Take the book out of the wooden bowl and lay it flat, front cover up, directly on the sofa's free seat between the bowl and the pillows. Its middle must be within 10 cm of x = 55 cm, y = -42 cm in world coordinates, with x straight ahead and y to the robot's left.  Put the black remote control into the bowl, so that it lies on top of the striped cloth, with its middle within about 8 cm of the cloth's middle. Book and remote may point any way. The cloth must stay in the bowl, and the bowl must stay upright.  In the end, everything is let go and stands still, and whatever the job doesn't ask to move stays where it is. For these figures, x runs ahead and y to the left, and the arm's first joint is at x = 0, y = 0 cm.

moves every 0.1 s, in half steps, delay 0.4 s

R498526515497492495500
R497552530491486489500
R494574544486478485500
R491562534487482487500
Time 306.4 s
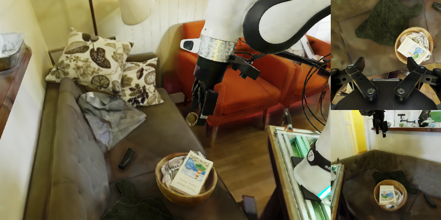C538 R522601363482597482494517598084e643497357

R482562535486480485500
R481562533486478485500
R480570536482474483500
R480554529486480485500
R481558533486480485500
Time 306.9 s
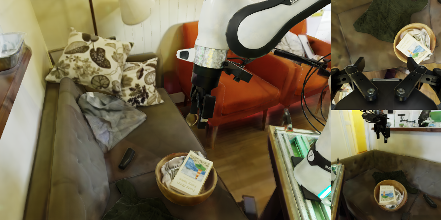C538 R523612370489597477487521597084e634496359

R479562534485478483500
R479570539482476483500
R479554531484480486500
R478560537484480486500
R479564539483478484500
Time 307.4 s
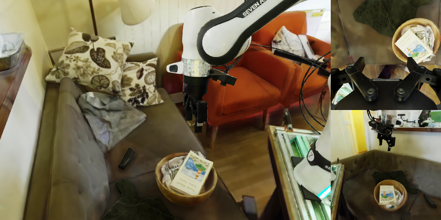C538 R523624377501595470478529593084e616497362

R480572548482476483500
R482556539485482488500
R479562541484482486500
R481566542483480484500
R479572546481476484500
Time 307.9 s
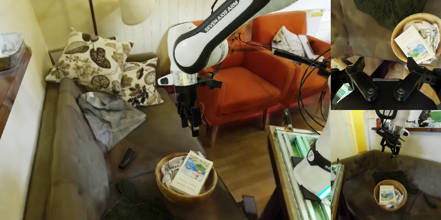C538 R522636383514592464469539587084e598502364

R478556537484482489500
R478564540483482487500
R478566540482480485500
R478572544481478484500
R480558536485482488500
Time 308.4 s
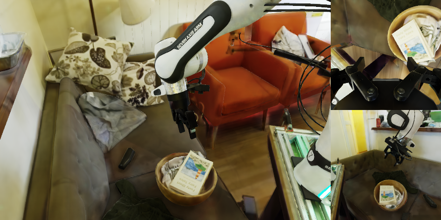C538 R521648391527588460463548580084e581512368

R482564539484480486500
R484568543483478484500
R483574548482474483500
R486584553483472480500
R488592552483472480500
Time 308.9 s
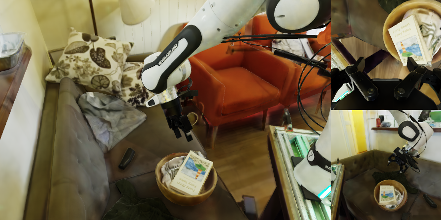C538 R520661397539581456459558571084e566527374

R489592547483474480500
R491594539484474482500
R491590531485474483500
R492582526486476485500
R491558520488482488500
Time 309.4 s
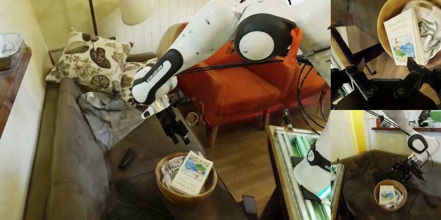C538 R520676404553572456457568559084e557547380

R491548515490486492500
R492538514491488494500
R493530511493490493500
R496526509493490493500
R498524508494490494500
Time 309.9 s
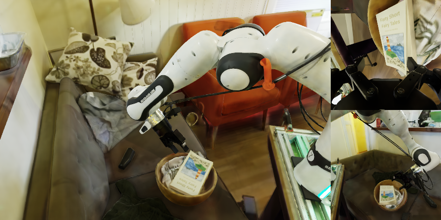C538 R520689406563566458456574551084e552564384

R498522508495492496500
R498518508495492496500
R500516507493494497500
R500514507493494497500
R500510507493494497500
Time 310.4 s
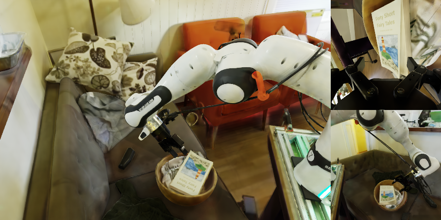C538 R520695407566563459457577547084e551574386

R500504507495494496500
R498500508496496498500
R497498507
R497496507
R499494506
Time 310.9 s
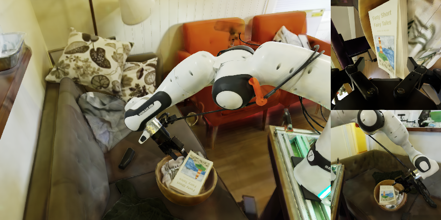C538 R520698407568561460457578545084e552579386

R499496506
R500498504
hold
hold
hold
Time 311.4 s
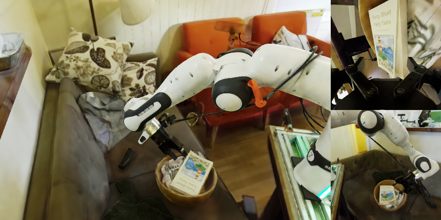C538 R520697407569560460457579544084e552581387

hold
hold
hold
hold
R506514510500500500460
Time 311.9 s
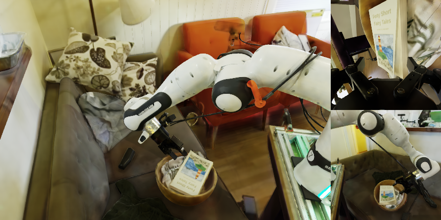C538 R520697408569560459457579543084e552582387

R510526520500500500460
R512532523500500500460
R519532516500500500463
R520526506500500500473
R521518499501500502482
R513512499501498502491
R514510496
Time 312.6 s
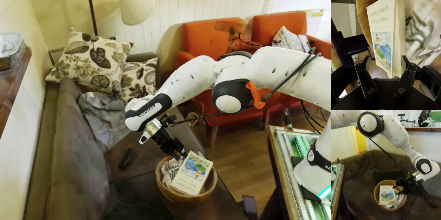C538 R522700410569560459457579543054e553584388

R516508495
R516508492
R520506490
R515502491
R512498493
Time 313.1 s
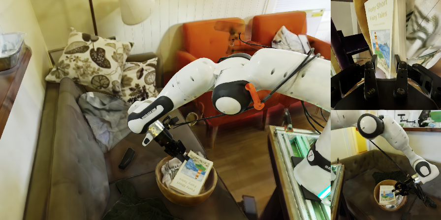C538 R525703409570558459458580542036e553585389

R510498494
R507498496
R505498497
R505498497
R507498496
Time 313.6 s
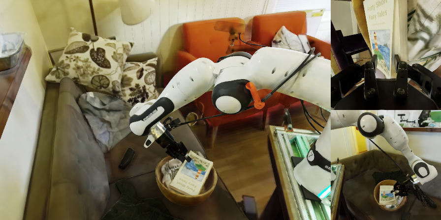C538 R526704408570558459458580542036e553584388

R511498495
R516498495
R515500498
R510502501
R504502502
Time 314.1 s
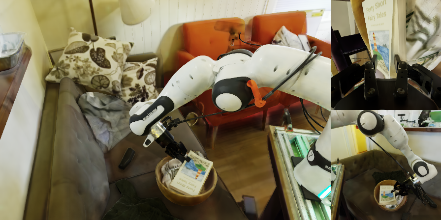C538 R525703408569561460455579543036e552582387

hold
R497502502
R496502500
R496502500
R496502500
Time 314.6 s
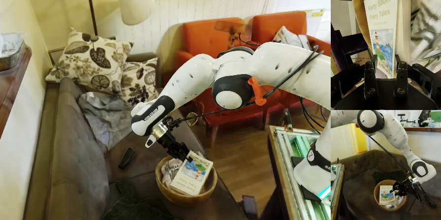C538 R527703408569560460457579543036e552580387

R496502500
R497502502
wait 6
R503490501500502500464
R504478500500502500464
R506464501500502500466
R506452499500502500475
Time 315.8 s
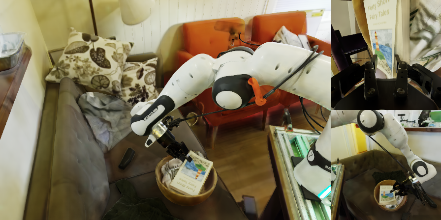C538 R527703408569560460456579543036e552580387

R508440497500502500485
R510432496499500498490
R506422499499500498491
R503414501499500498491
R496404505499500498492
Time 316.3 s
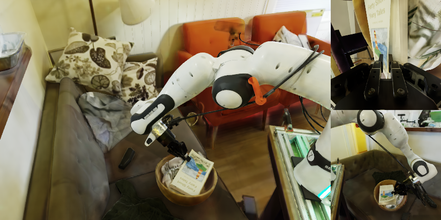C538 R527701409569561460456579544010e552578387

R490394506
R478388514
R468386520499498498492
R469378519
R474370519
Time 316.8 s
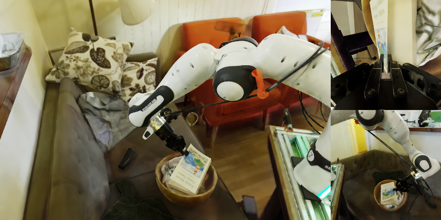C538 R523691411568562461455577545008e552571387

R487358510
R499348506
R505380509497518495492
R510414513497536495492
R513450518497550495492
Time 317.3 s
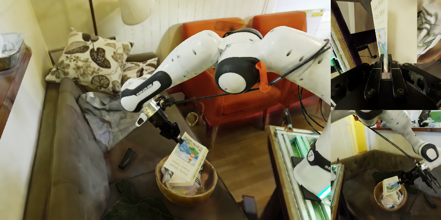C538 R517674415568563462454577544008e553565387

R512472519495560496493
R507478515495560496493
R501478509495556496493
R497478502495548496493
R494478499495544496493
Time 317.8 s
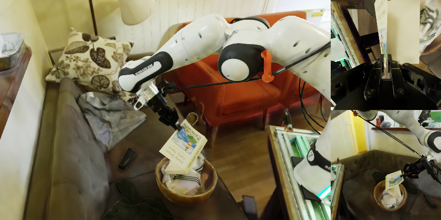C538 R516662420559563450463576553008e557559392

R493480497497542495493
R494480499497542495493
R495480496498534497493
R496482493498526497493
R495482489499518498493
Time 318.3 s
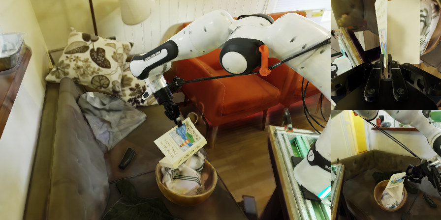C538 R516661424545563436476577559007e560559399

R495480484499512498493
R495480484499510498493
R495480484499510498493
R496480486499508498493
R498482489500506500493
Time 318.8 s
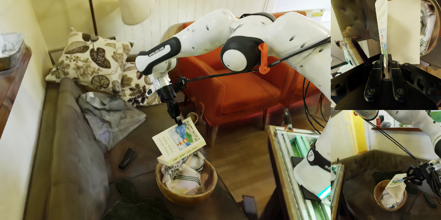C538 R516662426539562432483578561007e562558401

R499488491
R500494496
hold
R500504500
R501506502
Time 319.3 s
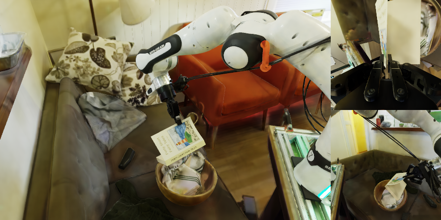C538 R515659424536562430486578561007e563556401

R499504503
R499504503
R498502504
R498502504
R498502504
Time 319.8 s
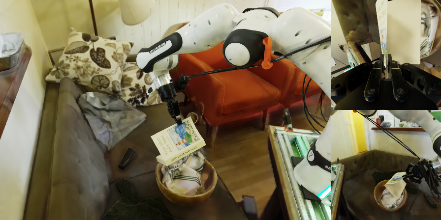C538 R516659423536562430487578561007e563555401

R498502504
R498502504
R496502512500516500493
R495502522500532500493
R495502529498546501493
R500500535497554499493
R504498533497558499493
R503494528499560498493
R500490523499560498493
R500486519499558498493
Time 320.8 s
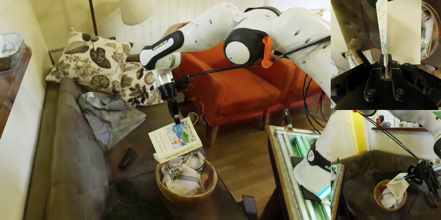C538 R514660427523562425497578563007e565554403

R502484518499558498493
R502484518499558498493
R504484518499558498493
R504484518498560497493
R504484518498560497493
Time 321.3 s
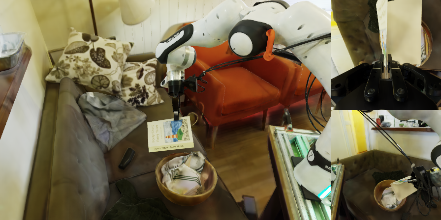C538 R512661434494562421519578560007e571550407

R505486520499560498493
R507486519499558498493
R507484519499558498493
R507484519499558498493
R508484521499558498493
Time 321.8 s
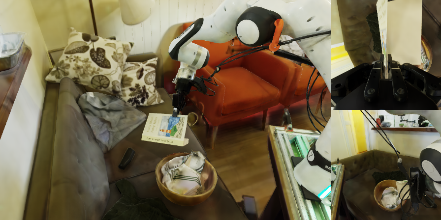C538 R510661441464561429540578548007e576541407

R508484521499558498493
R509484523498558497493
R512488523498560497493
R512490523499558498493
R516498526499558498493
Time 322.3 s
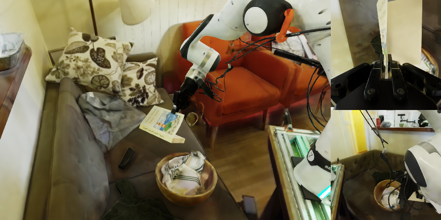C538 R509661447444561444553578532007e579535406

R517504527499558498493
R523516533499558498493
R528524537499556498493
R535536542501556497493
R541546547502554499493
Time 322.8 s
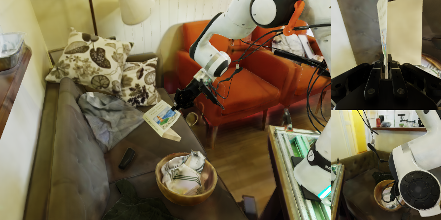C538 R509662454428561468561578510007e581530404

R545560550503550498493
R547572553503546498493
R544572548505536497493
R544576548505534497493
R542578552505532497493
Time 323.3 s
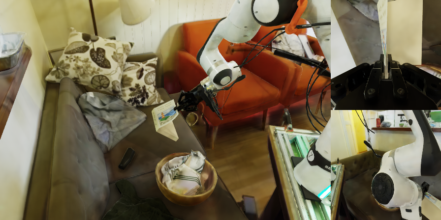C538 R513669462421561495561578485007e581531404

R539580556505532497493
R537584557507532496493
R539590558506532494493
R536586555506528494493
R530594545506522494493
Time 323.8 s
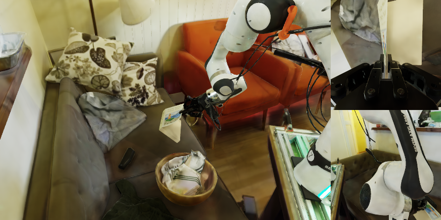C538 R521681470422560514555578470007e579538408

R523600537506516494493
R517582527506510494493
R500584523507504500493
R486584523510500505493
R472588527515498512493
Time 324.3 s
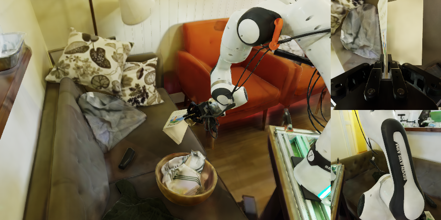C538 R527695478426561529548578460007e577549413

R466598528517496516493
R470608528518496517493
R475614527519496519493
R486590523516498514493
R491586520515498512493
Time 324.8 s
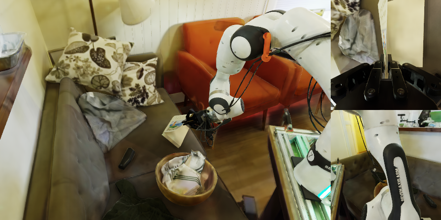C538 R523709480423555532543582462007e576564417

R495576519514498510493
R496570517512500509493
R500560514511500507493
R502556511511500507493e531572512
R505550509510498505493e533564512
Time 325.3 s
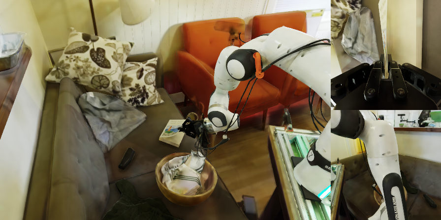C538 R519722482418546534535588467007e577580419

R510544508510500505493
R510542505509498504493
R512542500507498503493
R511542498507496503493
R511544495506496501493
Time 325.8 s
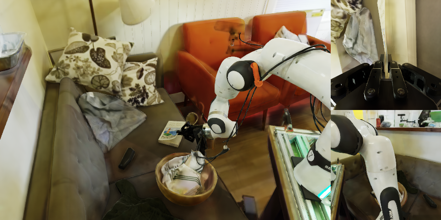C538 R518729484416540537530591470007e580590420

R513542494
R513538494e524538504
R512534493e521530503
R512530493
R514528492
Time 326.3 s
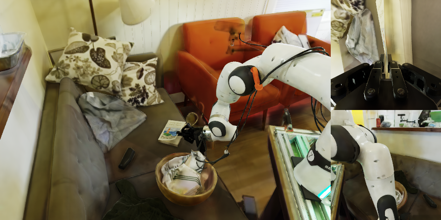C538 R518731485415536538527593473007e582596421

R514528492
R514526492
R513524490
R511520491
R509516492
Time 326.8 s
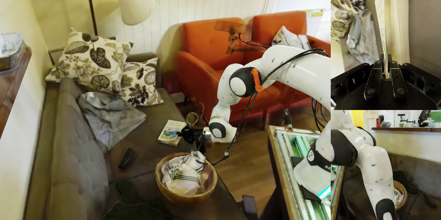C538 R518732485414534538525593474007e584598421

R505510492
R503506493
R503506493
R503506493
R503506493
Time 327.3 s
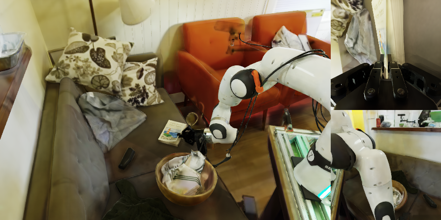C538 R519735485414535537527593475007e585600421

R503506493
R503506493
R503506493
R503506493
R503506493
R503506493
R522498486499500498514
R538492479499500498508
R555482459492500495508
R569472444485500495500
R562466422470498493500
R541450411458496493500
R516442412446496493500
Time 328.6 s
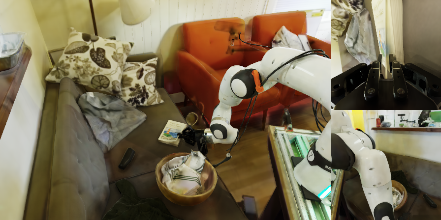C538 R521735484414535537527593475014e586598422

R501442417441496492500
R493448420440496490500
R489458417438496491500
R487462437454498493500
R488468442456500494500
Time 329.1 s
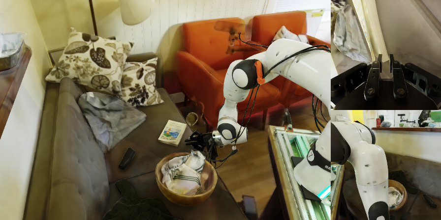C538 R531737470416549525535583456015e586590424

R490470445459502495500
R491472447459502495500
R489470460470502497500
R487468463473502498500
R486468466473502498500
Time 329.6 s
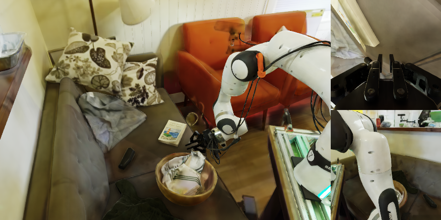C538 R531736459419558507542565437015e584584424

R488468465473502498500
R486468466475502497500
R487468468475502497500
R486468466475502497500
R487468471477502498500
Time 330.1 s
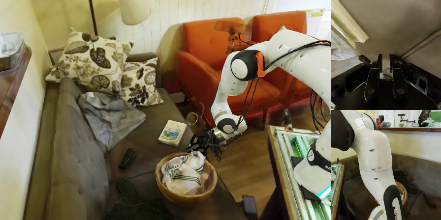C538 R531736454421561498544555429015e583583424

R486468478483502499500
R487468482488502500500
R487468487488502500500
R487468487491502501500
R488468488491504501500
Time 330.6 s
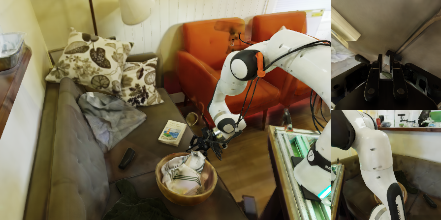C538 R531737451422562492546547425015e582582423

R489470490491502501500
R493476493494502501500
R497484495
R500492496
hold
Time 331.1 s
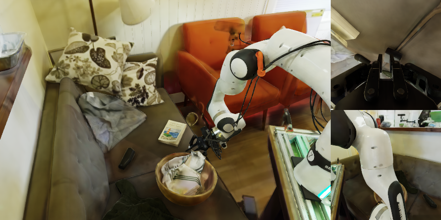C538 R530735450422562490545545423015e582581423

hold
R499504503
R499504506
R498504504
R499504506
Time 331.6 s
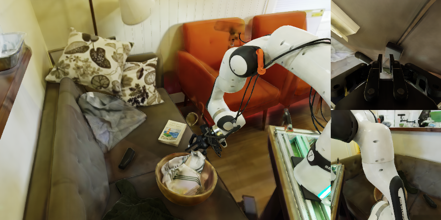C538 R530732448422562489545543422015e580578422

R499504506
R499504506
R499504506
R498504504
R498506504
R497506502
R496504500
R497504499
hold
